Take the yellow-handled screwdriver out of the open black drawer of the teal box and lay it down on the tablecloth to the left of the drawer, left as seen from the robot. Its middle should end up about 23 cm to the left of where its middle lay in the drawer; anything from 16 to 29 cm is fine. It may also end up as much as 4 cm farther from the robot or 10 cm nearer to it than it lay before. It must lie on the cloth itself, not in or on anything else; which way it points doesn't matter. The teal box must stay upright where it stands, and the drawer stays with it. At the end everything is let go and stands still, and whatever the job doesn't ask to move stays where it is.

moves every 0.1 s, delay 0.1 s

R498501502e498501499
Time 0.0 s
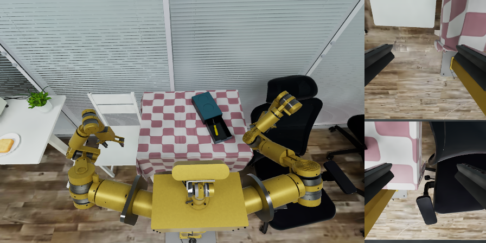C557 R625783402501600500600499505091e592736369 L390782379502600502600498503091e353736351

R493503508501499498500e492502496
R484507516502498496500e485504491
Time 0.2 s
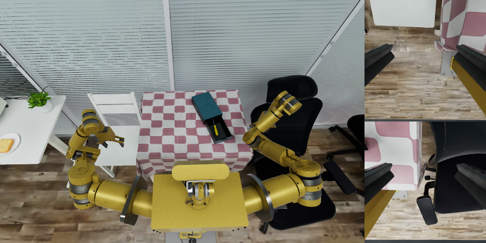C557 R625783403502600500600498505091e592736368 L390782379502600502600498503091e353736351

R472510522504497496500e480505486
R460511527505496496500e476506482
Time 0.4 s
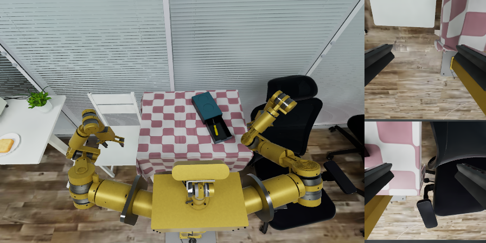C557 R621785407505600503600495506091e589737366 L390782379502600502600498503091e353736351

R448512529506496498500e473506480
R437512529508496500500e472505477
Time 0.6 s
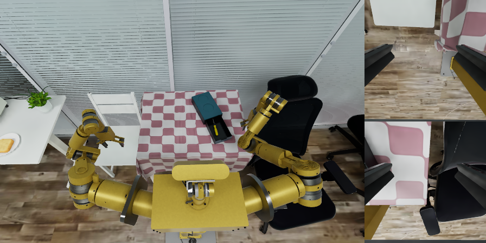C557 R612788414508599508599492507091e584739362 L390782379502600502600498503091e353736351

R428511525509496502500e472505475
R421509520508496504500e474503475
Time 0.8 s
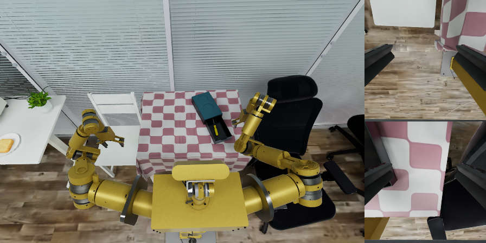C557 R598790420507599514599491508091e578740357 L390782379502600502600498503091e353736351

R423507514507497505500e477501478
R431503509506497506500e481500481
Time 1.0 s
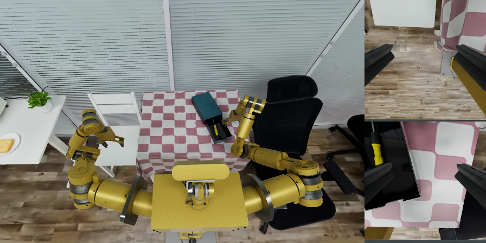C557 R581792424504598520599494509091e573741352 L390782379502600502600498503091e353736351

R445501503504497505500e486499486
R467500501502499503500e491499491
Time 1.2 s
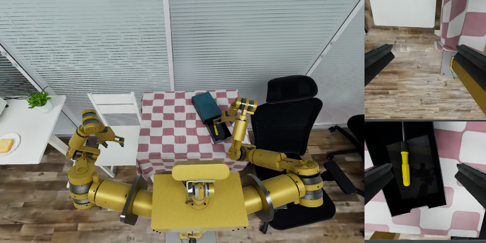C557 R568793425499597524599498511091e570741349 L390782379502600502600498503091e353736351

R487499500e496499497
R498499501
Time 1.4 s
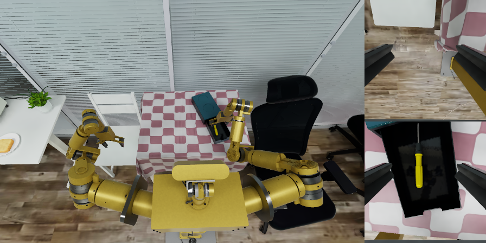C557 R563793425498597525599500511091e569741347 L390782379502600502600498503091e353736351

R500499502
hold
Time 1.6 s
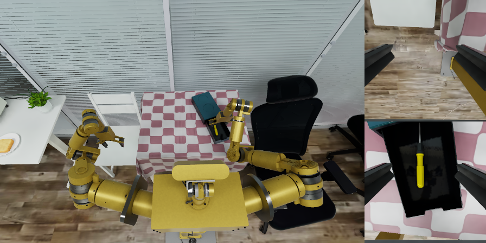C557 R562793425497597525599500512091e568741347 L390782379502600502600498503091e353736351

hold
R500498501
hold
R498503498500499500460
R497507496500499500460
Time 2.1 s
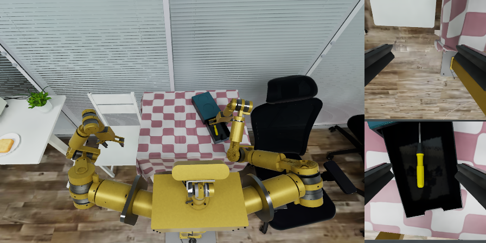C557 R562793425497597525599500512086e568741347 L390782379502600502600498503091e353736351

R497510494500500500460e513516498
R496512492500500500475e518519499
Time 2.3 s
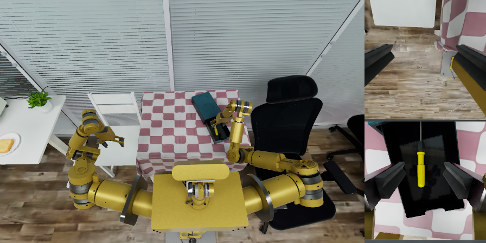C557 R561795424496597525599501512052e569742346 L390782379502600502600498503091e353736351

R504509496501499499491
R502509497
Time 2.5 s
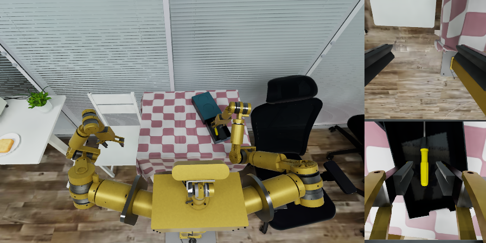C557 R560797423496597526599500512036e572746346 L390782379502600502600498503091e353736351

R499512496
R498509496e518512504
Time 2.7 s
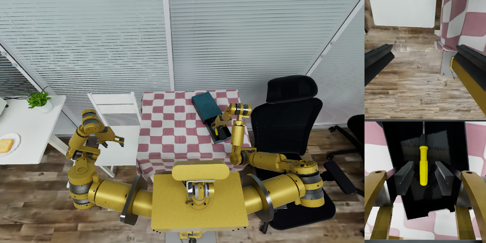C557 R560799422496597526599500513035e574748345 L390782379502600502600498503091e353736351

R499510497e523513507
R506513501
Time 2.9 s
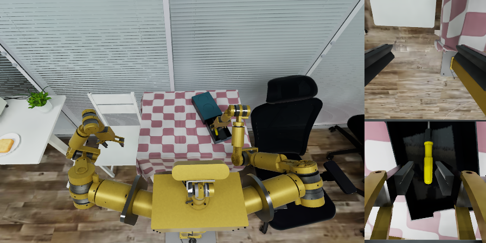C557 R559801421495597526599501513035e576750345 L390782379502600502600498503091e353736351

R504509500
R501509499
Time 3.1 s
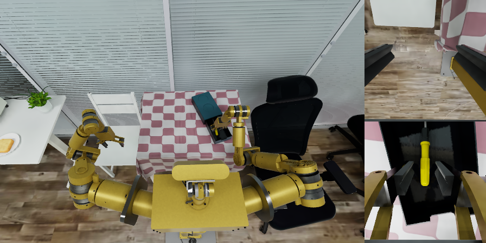C557 R560803421496596526599500513035e579752345 L390782379502600502600498503091e353736351

R500511500e515507504
R500509499e518507506
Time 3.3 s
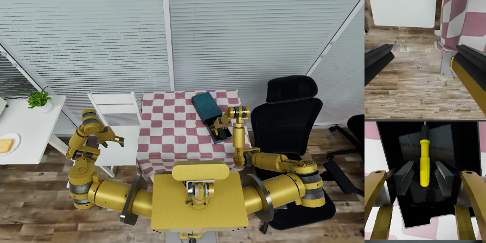C557 R559805421496596526599501513035e580753345 L390782379502600502600498503091e353736351

R506507501
R503504501500500499465
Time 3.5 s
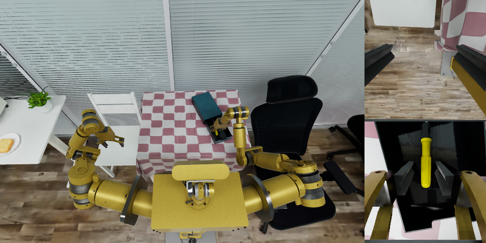C557 R560806421496596526599501513035e583754346 L390782379502600502600498503091e353736351

R501501500500500500465
R500500500500500500478
